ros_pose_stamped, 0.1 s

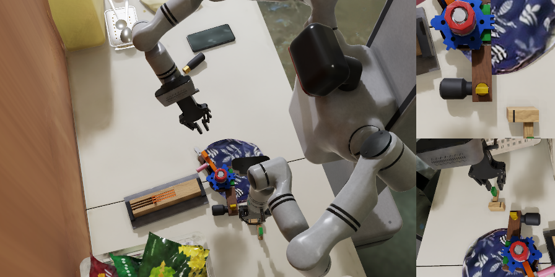R 320 -84 200, -36 46 -81, 93 10 -35, 16. L 230 174 94, 1 0 -100, -99 12 -1, 29. Camera 436 542 1385, -9 -44 -89, -98 21 0
right_pose: {position: {x: 0.3200, y: -0.0835, z: 0.2000}, orientation: {x: -0.668, y: -0.678, z: -0.040, w: 0.303}}
right_gripper: {position: 0.0164}
left_pose: {position: {x: 0.2295, y: 0.1741, z: 0.0941}, orientation: {x: -0.664, y: 0.748, z: -0.002, w: 0.002}}
left_gripper: {position: 0.0285}

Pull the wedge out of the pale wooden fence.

right_pose: {position: {x: 0.3128, y: -0.0766, z: 0.2020}, orientation: {x: -0.647, y: -0.700, z: -0.033, w: 0.300}}
right_gripper: {position: 0.0156}
left_pose: {position: {x: 0.2222, y: 0.1985, z: 0.0993}, orientation: {x: -0.666, y: 0.746, z: -0.002, w: 0.001}}
left_gripper: {position: 0.0281}
